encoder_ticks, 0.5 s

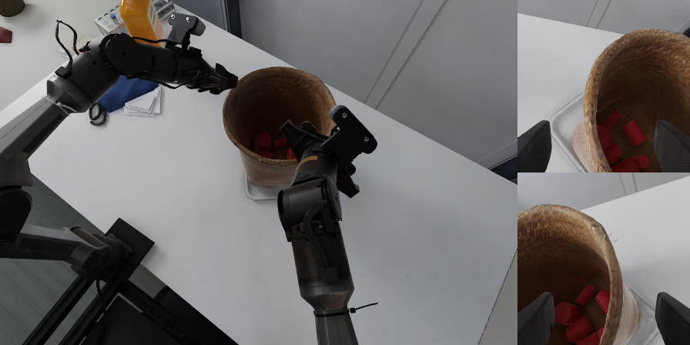R joints 47 103 -102 -27 51 66, 426 -5 295, 73 18 -66, -7 -94 -34, 71. L joints 4 90 -82 -31 46 12, 446 254 288, 69 -29 -67, -7 -94 33, 72. Camera 157 -50 762, 30 22 -93, 58 -81 0
2584,3225,891,1739,2623,2794,71,2090,3072,1118,1691,2567,2180,72

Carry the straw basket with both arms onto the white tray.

2584,3225,889,1741,2625,2791,72,2091,3070,1116,1694,2567,2177,72
